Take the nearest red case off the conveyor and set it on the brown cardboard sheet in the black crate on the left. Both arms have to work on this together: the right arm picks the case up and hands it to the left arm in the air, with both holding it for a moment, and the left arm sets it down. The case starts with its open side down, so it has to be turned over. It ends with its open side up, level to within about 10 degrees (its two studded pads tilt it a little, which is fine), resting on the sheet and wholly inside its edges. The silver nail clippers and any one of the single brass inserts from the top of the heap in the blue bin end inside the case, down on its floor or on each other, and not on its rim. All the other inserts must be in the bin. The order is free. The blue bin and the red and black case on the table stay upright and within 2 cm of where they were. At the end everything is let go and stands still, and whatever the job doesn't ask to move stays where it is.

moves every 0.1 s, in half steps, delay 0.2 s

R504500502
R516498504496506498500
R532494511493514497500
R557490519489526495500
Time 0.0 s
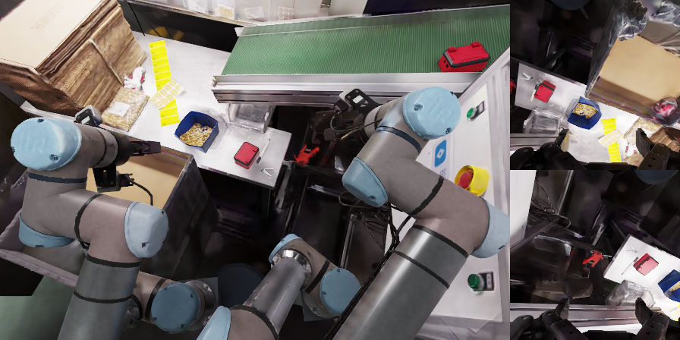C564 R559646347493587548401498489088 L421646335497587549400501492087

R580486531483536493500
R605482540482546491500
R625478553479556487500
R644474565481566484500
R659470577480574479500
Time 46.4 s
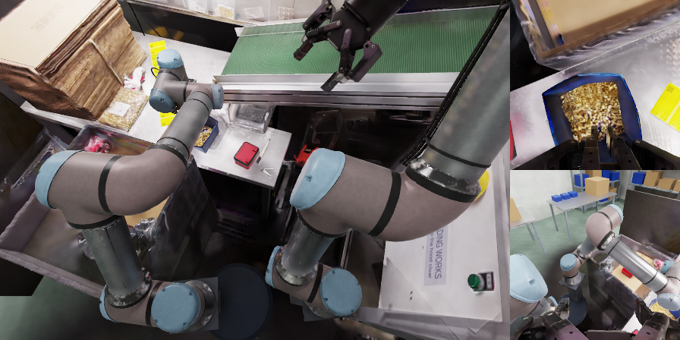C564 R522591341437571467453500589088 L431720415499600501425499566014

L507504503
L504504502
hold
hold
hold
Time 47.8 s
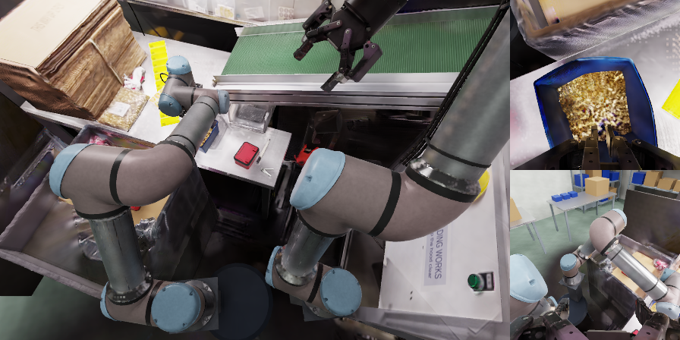C564 R522591341437571467453500589088 L434733417500600500424500565014

L502534496
L502518496
L501508498
hold
hold
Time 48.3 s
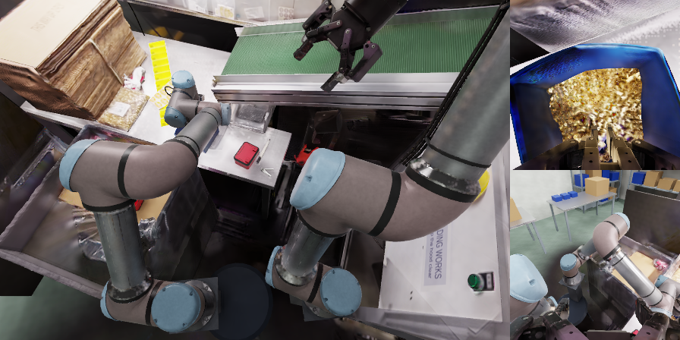C564 R522591341437571467453500589088 L434744416500600500422500563014

L500494500
L500494500
L500494500
L499494502
L499494502
L501494503
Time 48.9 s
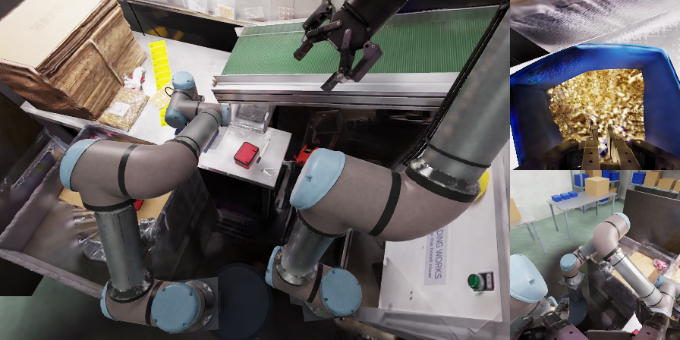C564 R522591341437571467453500589088 L434745416500600500422500563014

L501496503
hold
hold
hold
hold
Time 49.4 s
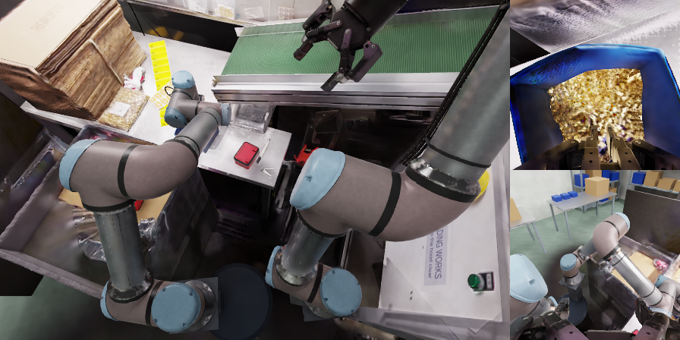C564 R522591341437571467453500589088 L434744416500600500422500563014

L500504500
L500506500
L500508500
L500510500
L498512499
L499514497
L499514497
L499514497
L499514497
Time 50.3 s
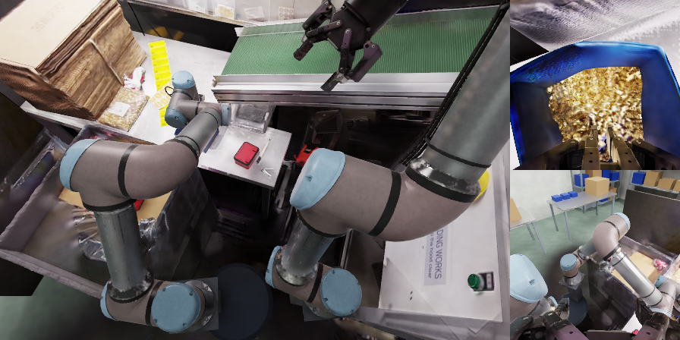C564 R522591341437571467453500589088 L434744417500600501422499563014

L499514497
L499514497
L499514497
L500514496
L500514496
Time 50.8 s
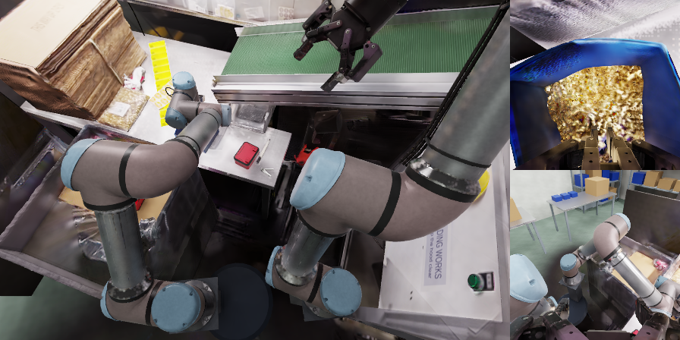C564 R522591341437571467453500589088 L434745417500600501422499563014

L498514495
L500514496
L500514496
L500514496
L500514496
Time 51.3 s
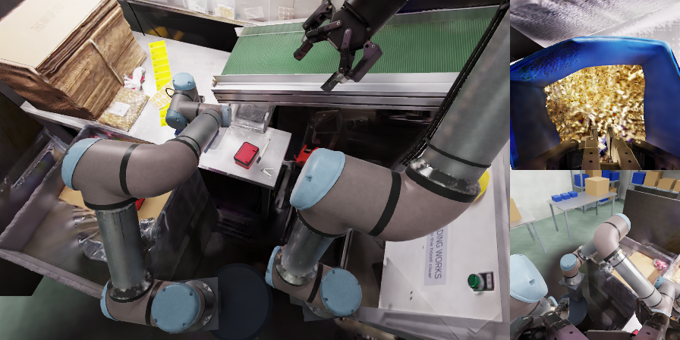C564 R522591341437571467453500589088 L434746417500600501422499563014

L500514496
L499514497
L499514497
L499514497
L500500500
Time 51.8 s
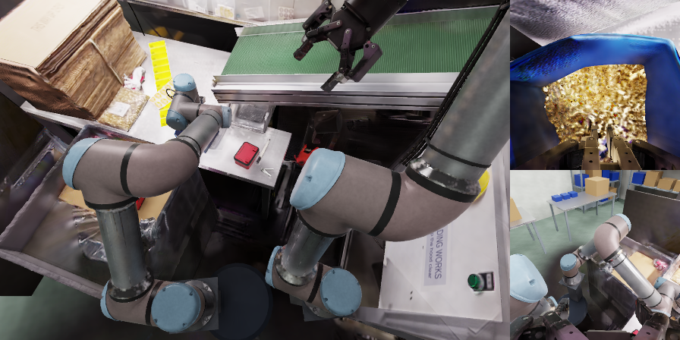C564 R522591341437571467453500589088 L434747417500600501422499563014

hold
L500498500
hold
L500500500500500500486
L501500498500500500486
L499502497500500500486
hold
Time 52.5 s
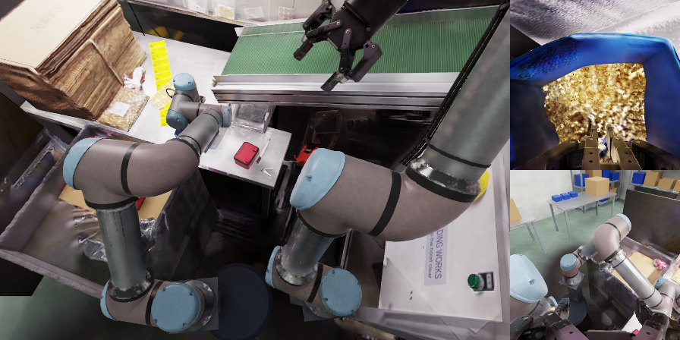C564 R522591341437571467453500589088 L434747417500600500422500563014

hold
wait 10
L501478498
L501456498
L499414497
L499378502
